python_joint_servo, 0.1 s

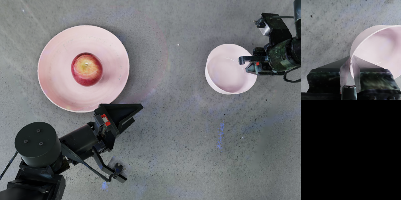R joints -7 129 90 -45 -19 -5, 436 -242 69, 11 32 -94, 0 95 32, 3. L joints -15 112 29 62 47 107, 340 38 150, 43 -86 -27, 13 -24 96, 85. Camera 240 12 719, 22 -2 -98, -10 -100 0
right.servo_j([-0.119, 2.244, 1.569, -0.791, -0.326, -0.090])
right.gripper.move(0.003)
left.servo_j([-0.256, 1.959, 0.506, 1.077, 0.822, 1.862])
left.gripper.move(0.085)

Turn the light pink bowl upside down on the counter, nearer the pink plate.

right.servo_j([-0.083, 2.220, 1.547, -0.830, -0.406, -0.036])
right.gripper.move(0.000)
left.servo_j([-0.253, 1.955, 0.506, 1.067, 0.824, 1.873])
